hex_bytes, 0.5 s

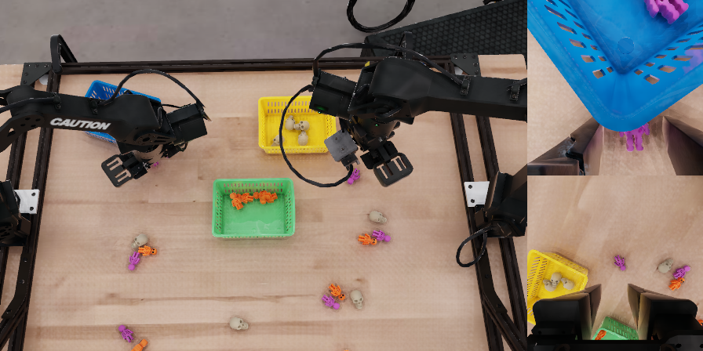R 169 868 383, 1 100 7, 47 6 -88, 29. L -240 991 418, -16 97 20, 80 1 60, 32. Camera 1006, -1 93 36, 100 1 0

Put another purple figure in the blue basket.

8008008008008008009E68097E480B81A80E7F4FFF
